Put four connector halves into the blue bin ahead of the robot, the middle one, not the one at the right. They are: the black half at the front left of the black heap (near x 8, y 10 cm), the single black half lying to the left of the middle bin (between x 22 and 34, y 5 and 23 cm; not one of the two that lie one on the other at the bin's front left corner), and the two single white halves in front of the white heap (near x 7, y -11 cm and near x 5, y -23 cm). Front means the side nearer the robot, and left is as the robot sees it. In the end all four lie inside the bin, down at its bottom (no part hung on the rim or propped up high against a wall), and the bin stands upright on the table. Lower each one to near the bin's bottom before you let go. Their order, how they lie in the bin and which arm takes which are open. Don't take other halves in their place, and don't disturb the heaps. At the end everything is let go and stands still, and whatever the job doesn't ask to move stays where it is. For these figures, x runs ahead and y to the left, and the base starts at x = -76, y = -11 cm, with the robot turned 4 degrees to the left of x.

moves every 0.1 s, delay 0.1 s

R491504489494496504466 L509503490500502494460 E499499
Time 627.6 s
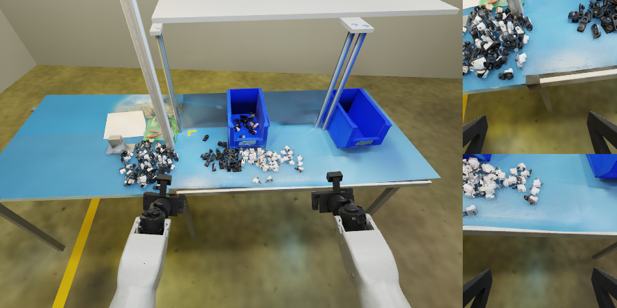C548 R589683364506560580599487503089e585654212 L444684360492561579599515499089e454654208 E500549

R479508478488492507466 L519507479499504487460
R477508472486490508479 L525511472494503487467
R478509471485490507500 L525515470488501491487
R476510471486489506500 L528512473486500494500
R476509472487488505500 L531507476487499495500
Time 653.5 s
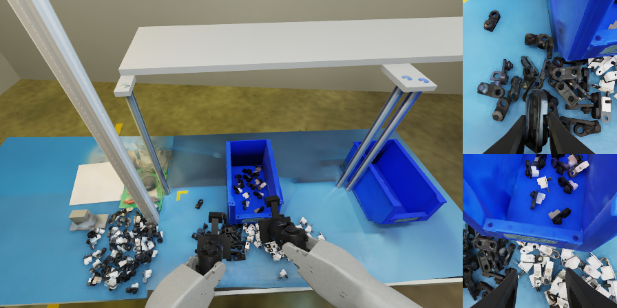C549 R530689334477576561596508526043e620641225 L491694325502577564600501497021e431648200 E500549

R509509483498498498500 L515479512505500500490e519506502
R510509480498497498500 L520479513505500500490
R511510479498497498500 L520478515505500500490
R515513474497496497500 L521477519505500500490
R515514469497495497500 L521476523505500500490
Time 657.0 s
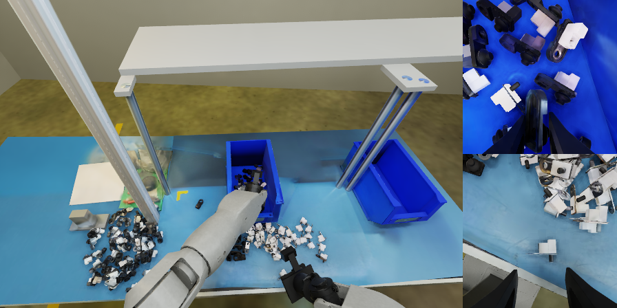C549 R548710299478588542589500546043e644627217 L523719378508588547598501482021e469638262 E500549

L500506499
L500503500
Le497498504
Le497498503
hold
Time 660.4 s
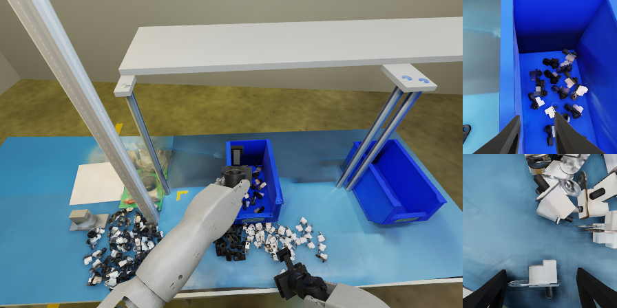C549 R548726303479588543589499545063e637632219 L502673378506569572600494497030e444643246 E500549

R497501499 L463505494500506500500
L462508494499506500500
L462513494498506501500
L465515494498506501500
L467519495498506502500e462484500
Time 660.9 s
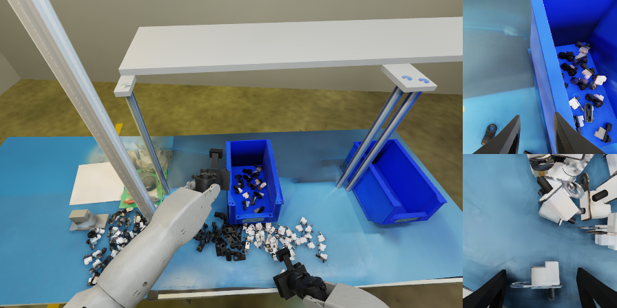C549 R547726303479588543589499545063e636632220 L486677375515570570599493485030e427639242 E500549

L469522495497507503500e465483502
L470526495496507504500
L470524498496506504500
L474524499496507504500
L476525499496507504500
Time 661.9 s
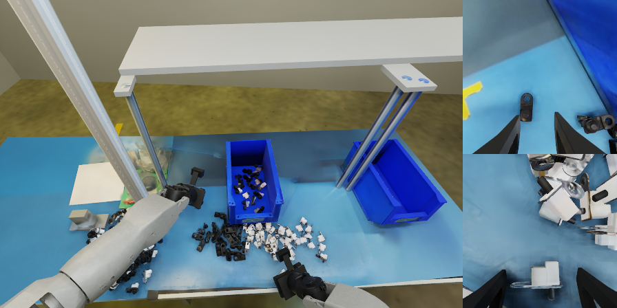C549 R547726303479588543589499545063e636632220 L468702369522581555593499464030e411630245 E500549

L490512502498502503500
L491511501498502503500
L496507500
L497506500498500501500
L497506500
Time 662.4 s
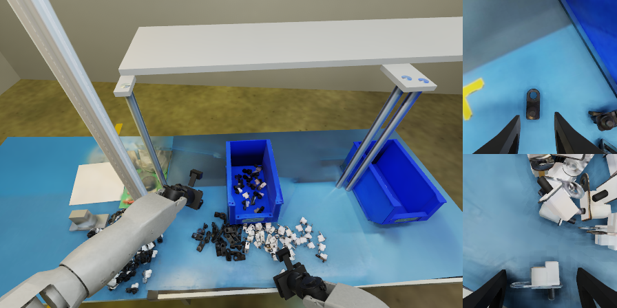C549 R547726303479588543589499545063e636632220 L465706370521583552593500463030e410628248 E500549

L497508500498500501500
L498508500498501501500e500496508
L498508500497501502500e500495509
L498504502
L499501502
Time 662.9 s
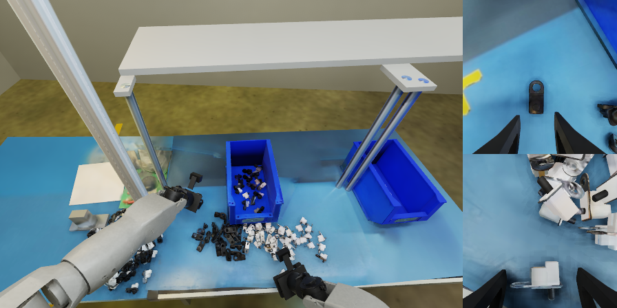C549 R547726303479588543589499545063e636632220 L463711369519586548592501461030e410627249 E500549

hold
hold
hold
R501500500500500500492 L504508507500501500512
R501500499501500500492 L507516513500502500512
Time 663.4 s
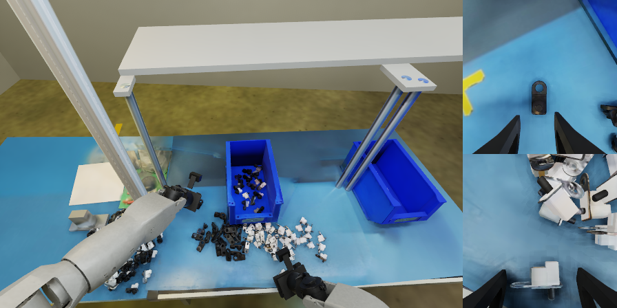C549 R547726303478588543589500545060e636632220 L462711369520586548592500462035e411627251 E500549

R502500500501500500485 L507518517500501500507
R504499501500500499485 L511519512
R505499502500501499485 L508518507
R504499503501501499485 L504517504
R504487503501500499492 L502514502
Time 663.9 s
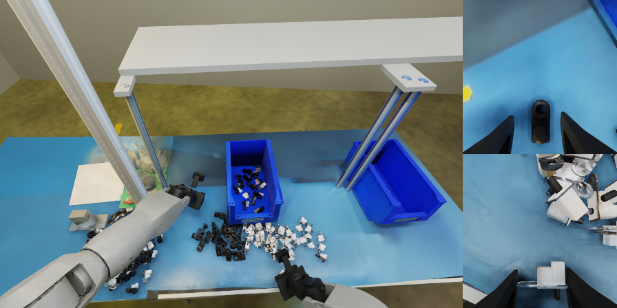C549 R546726302477588543589501546041e637632220 L465720375521586547592499461041e418628256 E500549

R504475503501500499492 L501512501
R501466506502501500492 L501508501
R502462511504501500490 L500507501
R502464512504501500490 L500506501
R498467516505501500490 L502505500
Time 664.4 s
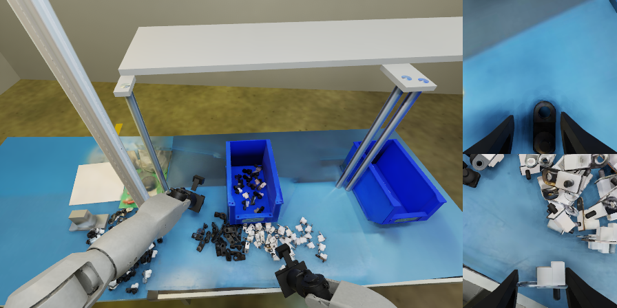C549 R544713304476586545589501546041e639630220 L464725375520586547592500461041e421629257 E500549

R495469523506502500490 L503504500
R493471525507502500490 L502503500
R492472529507502500490 L501504500
R489472531508502501490 L501504500
R493481522505501500490 L501503500
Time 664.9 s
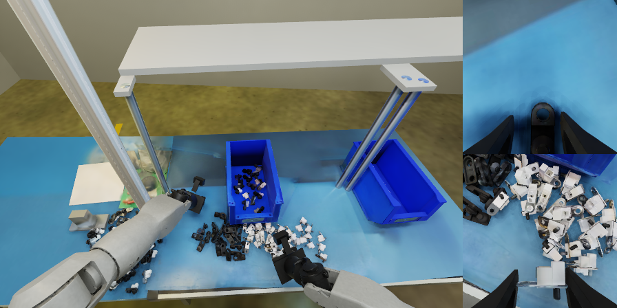C549 R540701314476581553590498544041e638631223 L464727375520586547592500461041e422629258 E500549

R494482523505501500490 L502502501
R492480527506502500490 L502502500
R491478533506503499490e484510512 L501502499
R489477536506503499490 L501502499
R488480534505503500490
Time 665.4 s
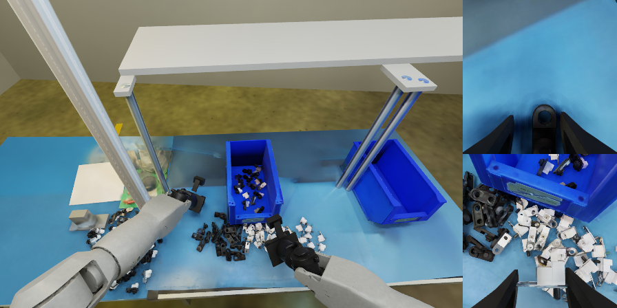C549 R534692326476576560591495542041e632634228 L464727375520586547592500461041e423629258 E500549

R489482534504503500490
R490483535504504499490 L501501499
R490483537503504499490 L501501499
R488485537502503499490 L501501499
R489487537502504499490
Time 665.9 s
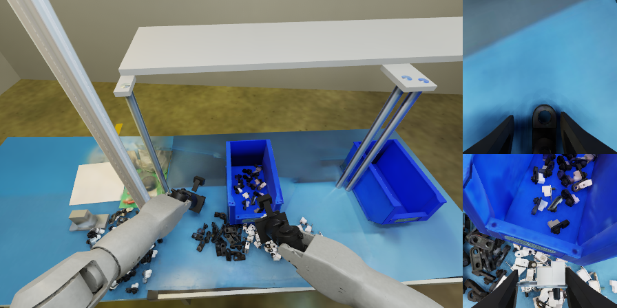C549 R526686340479574564592493538041e621638237 L464727375520586547592500461041e423629258 E500549

R490489538501504499490
R490491538500504500490
R491495539500503500490
R492497539500503500490
R494501538499502499490
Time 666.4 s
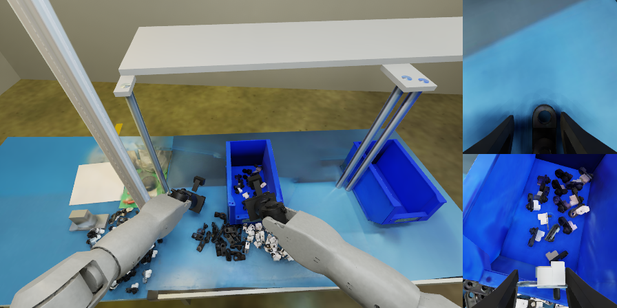C549 R521685358483574565594492533041e609639248 L464727375520586547592500461041e423629258 E500549

R494504536498501500490
R495508536498500500490
R498511536498500500490
R499515534498500500490
R500517532498499500490e488487529
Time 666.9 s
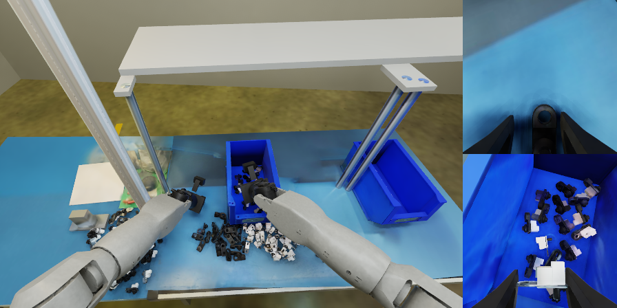C549 R517692373482578560594496534041e599637261 L464727375520586548592500461041e423629258 E500549

R501518531497499500490e488486529
R504518532497499500490
R505519531497500500490
R503521528497499500490
R502524521496499499490
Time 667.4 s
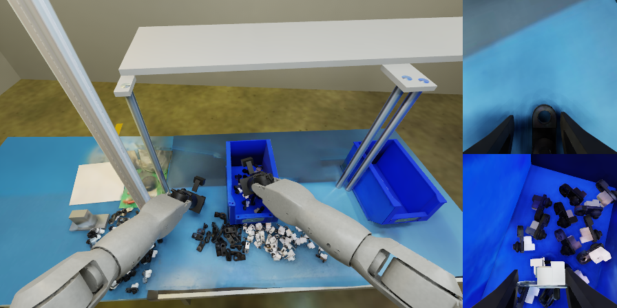C549 R516704386479581554593499538041e590631272 L464727375520586548592500461041e423629258 E500549

R501522517496500498490
R502516513497500498490
R501513509497500498490
R502511508
R502508509499501499490
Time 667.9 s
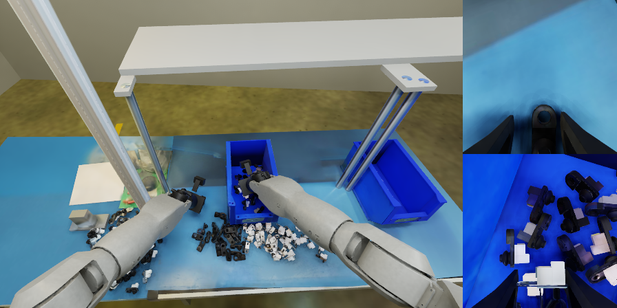C549 R516715390480586548592500539041e580628278 L464727375520586548592500461041e423629258 E500549

R502507507498501499490
R502505505
R502503505
R503504504499500499490
R503505504
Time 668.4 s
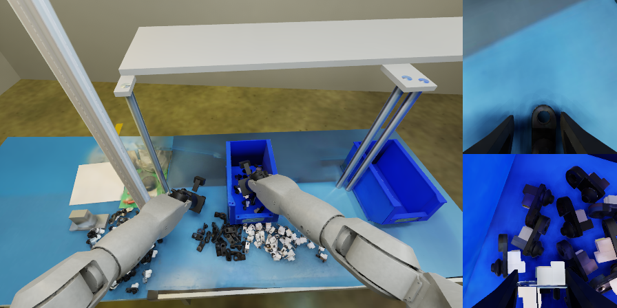C549 R516719391480587545592501539041e574626280 L464727375520586548592500461041e423629258 E500549

R503505505499501498490
R502503504
R500499503
R501498503
R502498503
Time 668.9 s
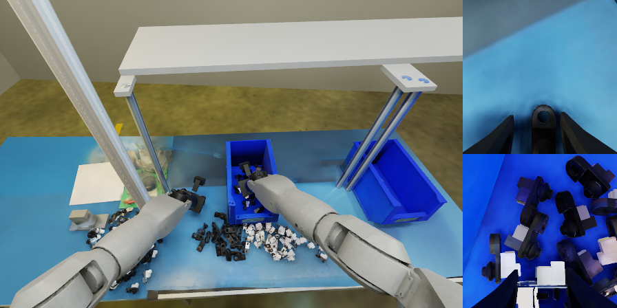C549 R516722391482588544593500538041e571625281 L464727375520586548592500461041e423629258 E500549

R503498503
R502497503
R502498502
R503499502
R503499502
R503499502
R503498502
R503498502
R502499501
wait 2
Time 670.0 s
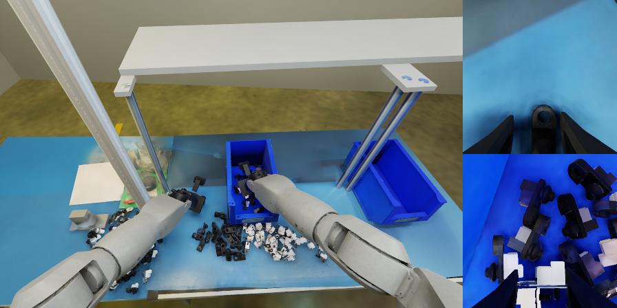C549 R516721391482588544592500538041e571625281 L464727375520586548592500461041e423629258 E500549

hold
hold
hold
R501500501499500500514 L500500500501501500492
R501500501500500500511 L500500500500501500492
R499499501500500500507 L500500500500500500485
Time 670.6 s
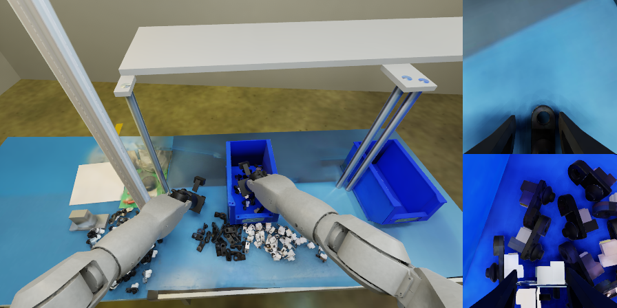C549 R516721392482588544592500538051e572625281 L464727376520585548592501460033e423629258 E500549

L501501500500500500485
R499485496503500501500 L500501499500500500485
R499470493506500502500 L500500500500500500488
R501474493505500503500 L500500500500500500488
R506481487503502502500 L501492501500500500492
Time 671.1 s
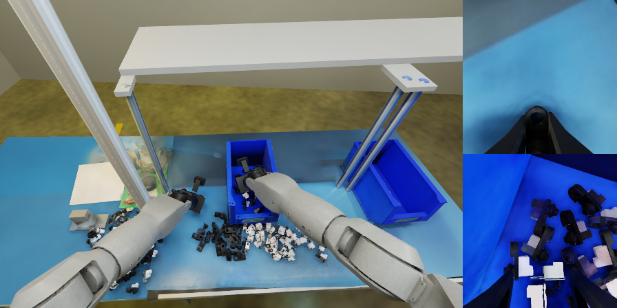C549 R514710391479584550592500539051e580628278 L464727376520585548592501460019e422629258 E500549

R507478483503504502500 L502485501501500500492
R499471479504502504500 L504481501501500499492
R500484486502501502500 L502489500
R502479479502504502500 L500476501502501499490
R505468471502508503500 L503460502503503498490
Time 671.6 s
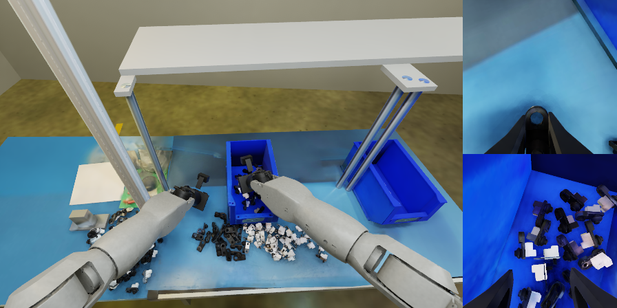C549 R517699385482581556595498532051e592633269 L469720375522585549591500458019e419628257 E500549

R501460461503507505500 L509446503505506496490
R504468456502507504500 L509442505507506495490
R506480463501505502500 L509449505506504495490
R506489470500503501500e517506479 L510459502505503496490
R506490476500502501500e515503484 L512465501504502497490
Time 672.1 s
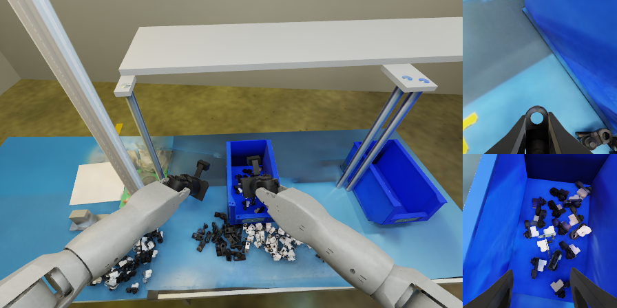C549 R519684368484577561598503522051e601639256 L473695377532577555588498452019e410624254 E500549

R506491489 L507480500503501498490e497501496
R505492489 L512481500503498499490e503505495
R508494484500501501500 L520478499503496499490
R508492479 L526473498504496498490
R514494474500501501500 L533474499504493497490
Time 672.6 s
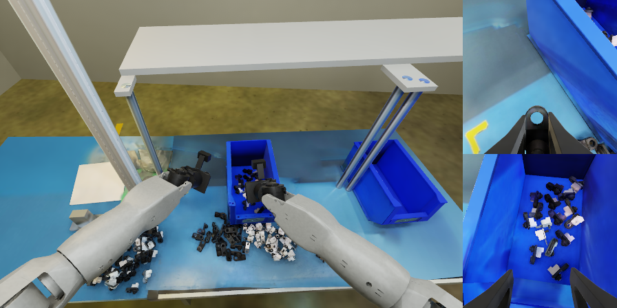C549 R522677361484576563598503521051e608639250 L479682378531573561589500455019e411626252 E500549

R516494471501500501500 L533478500504489499490
R520497469500499500500 L538485497502488500490
R522500469500498499500 L542488495501488499490
R524503470500497499500 L545494495500487499490
R524504470500496499500 L544498496499486500490e549519503
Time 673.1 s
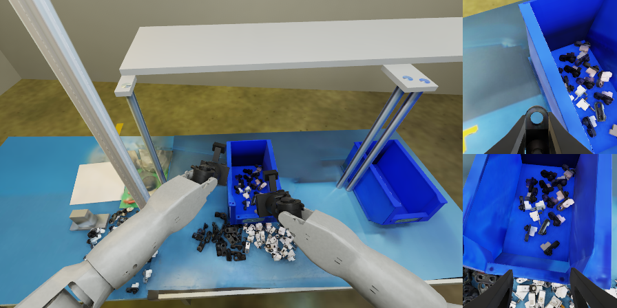C549 R531675348483575564597503523051e620637239 L493673380513570571597504478019e426634252 E500549

R525508472499495499500 L545503496497486499490e551516505
R525511473499494499500 L541505499497487498490
R525514475500494498500 L538512500495491497490
R526516476500494498500 L535518499494494495490
R524519475499493498500 L529524499492497494490
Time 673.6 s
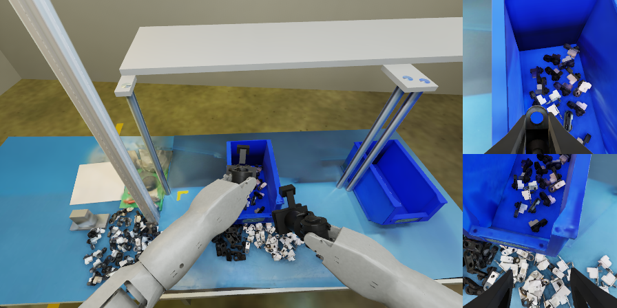C549 R543679336477575562595502532051e636630231 L513678379503575567600500496019e448640254 E500549

R524521476498493498500 L523528499491499494490e529503502
R522516480499495498500 L516530500491501494490e521500504
R519512484499497498500 L516531499491503494490
R509506490 L514532498491505494490
R502503495 L512532499490506494490
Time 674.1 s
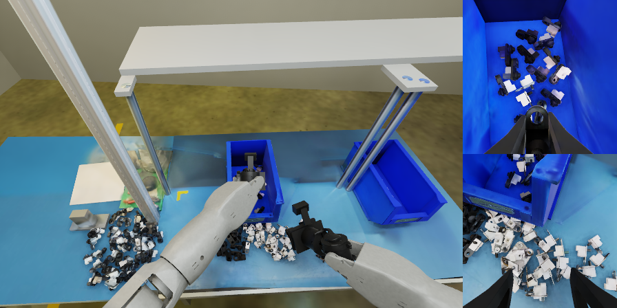C549 R554686328476577559592499539051e646623226 L522693379513583554599488495019e458640257 E500549

R498500499 L509532500491505495490
R498500499 L508532501492505496490
R498501499 L509531499493504497490e506490518
R498501499 L508527498494503499490e506490517
R498501499 L503517502496502499490
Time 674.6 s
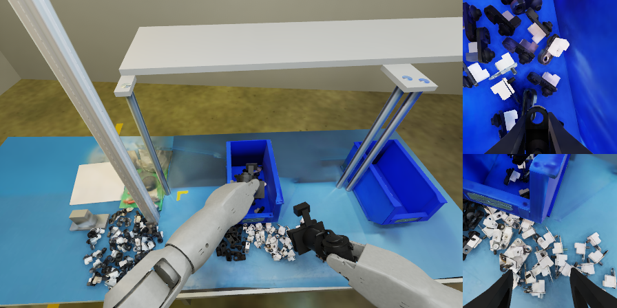C549 R554685328476577559592499540051e647622226 L526711376523589540597481488019e460637263 E500549

R498501499 L502513503497501499490
R498501499 L502512503
L502512501498500500490
L503510499
L503507499
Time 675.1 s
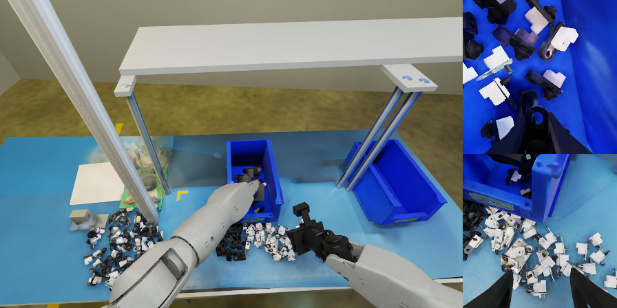C549 R553686328475577559592499540051e647623226 L526717377524590536597479489019e463634267 E500549

L502506500499501501490e500495507
L501506501e500494508
L500504504
L499504504
L500504502499500500490
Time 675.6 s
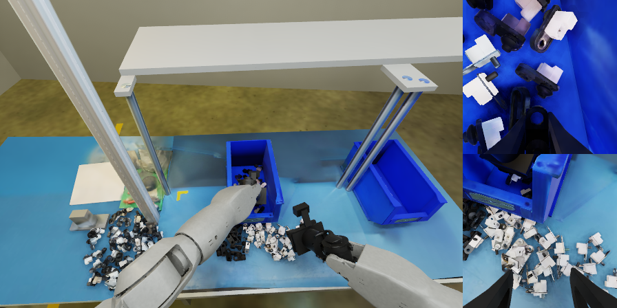C549 R553686328475577559592499540051e647623226 L528720376524591534597479487019e464633269 E500549

L499503501
L498502501
hold
L498500501
hold
L499501500500499500514
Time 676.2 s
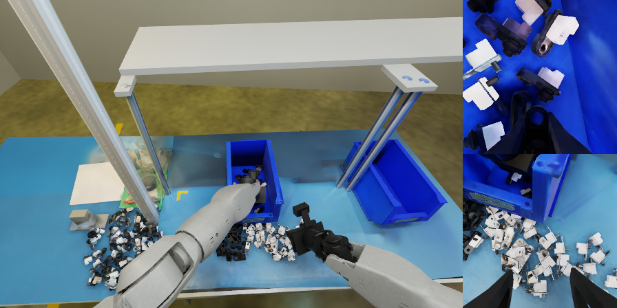C549 R553686328475577559592499540051e647623226 L528720377525591534597478488019e465633269 E500549

L499501500500500500511
L499501500500500500508
L498501500
L495485504503499500500
L491470508507498500500
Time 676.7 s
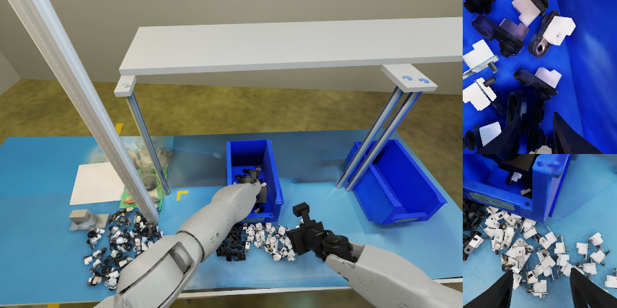C549 R553686328475577559592499540051e647623226 L529719377524591535597479487029e463633269 E500549

L492455506509499499500
L489451504510499500500e463504490
L495449494510501501500e464504488
L498450486510503502500
L500462475508503502500
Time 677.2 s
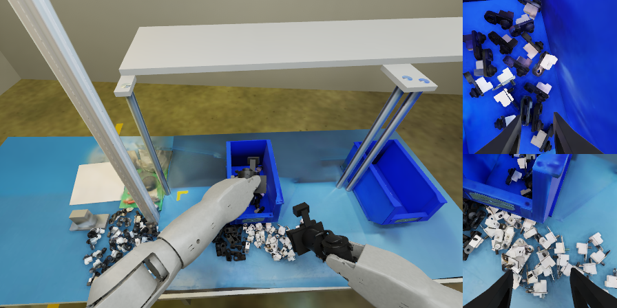C549 R553686328475577559592499540051e647623226 L525693378522583551597483485029e450636263 E500549

L497474469507502503500
L494486465506502504500
L491491466506503504500
L493496479504502503500
L489498484503501503500
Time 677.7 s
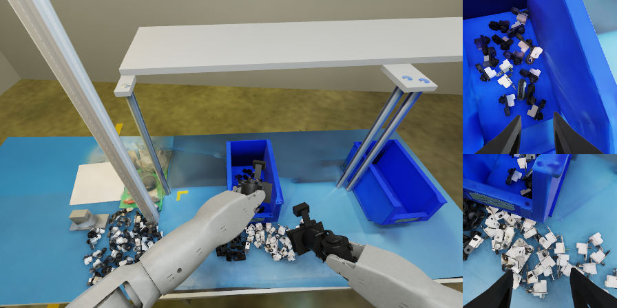C549 R553686328475577559592499540051e647623226 L526684362521579558597490478029e440639253 E500549

L491497483503502504500
L495492483504503503500
L495495489503502502500
L495498491502501502500
L495500490502501502500
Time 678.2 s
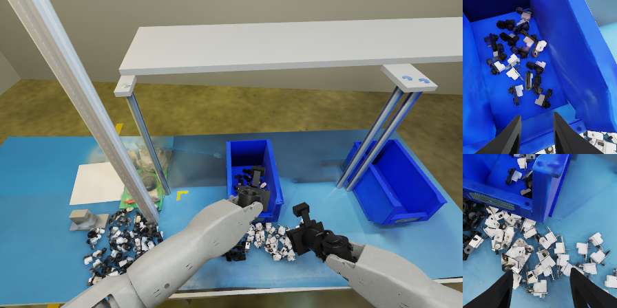C549 R553686328475577559592499540051e647623226 L523682358519577561597496475029e434639249 E500549

L497499490e489498497
L497499491501501501500
L495498494501501502500
L496497494502501501500
L497497493502502501500
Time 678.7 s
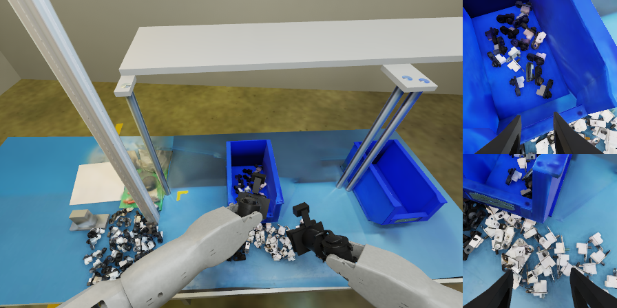C549 R553686328475577559592499540051e647623226 L522682353519576562596499473029e430639247 E500549

L497498496
L497500498
hold
hold
hold
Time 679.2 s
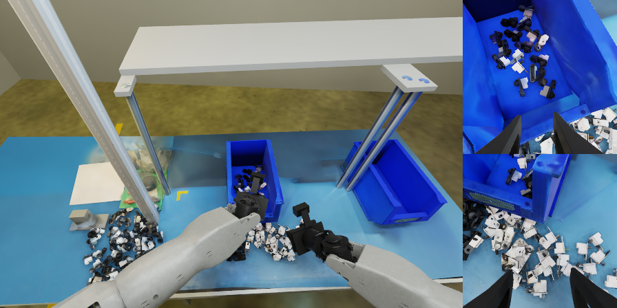C549 R553686328475577559592499540051e647623226 L521681352518575563596500472029e429638247 E500549

hold
hold
hold
hold
hold
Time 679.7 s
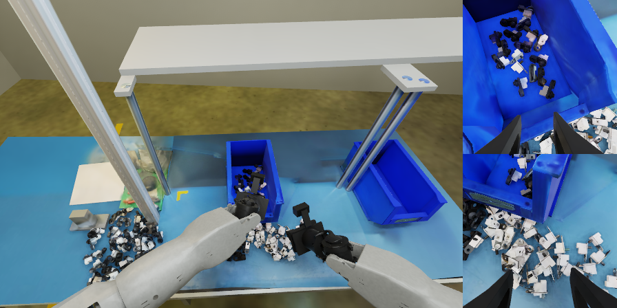C549 R553686328475577559592499540051e647623226 L521681352519575563596500472029e429638247 E500549

hold
hold
hold
hold
hold
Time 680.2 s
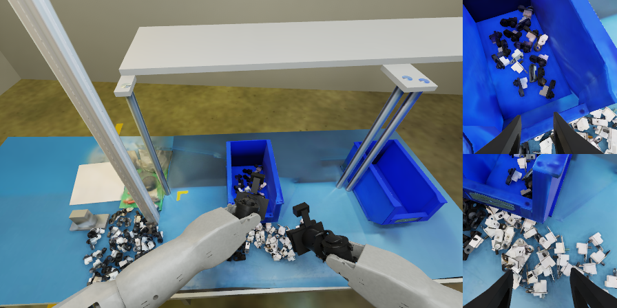C549 R553686328475577559592499540051e647623226 L521681352518575563596500472029e429638247 E500549

done
